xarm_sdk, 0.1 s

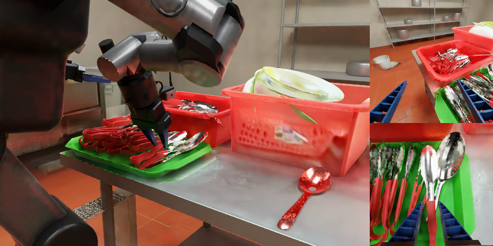R 308 -40 59, 44 12 -89, 21 -98 -3, 32. L 342 318 203, 94 -24 -25, -25 -97 1, 101. Camera -234 -723 352, 66 71 -26, 73 -68 0
right.set_servo_cartesian([307.7, -39.6, 59.0, -178.0, -27.2, 11.3])
right.set_gripper_position(269)
left.set_servo_cartesian([342.3, 318.5, 203.2, 178.2, -75.4, -12.8])
left.set_gripper_position(850)

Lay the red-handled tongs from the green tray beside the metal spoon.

right.set_servo_cartesian([306.8, -39.0, 52.7, -178.0, -27.1, 11.4])
right.set_gripper_position(270)
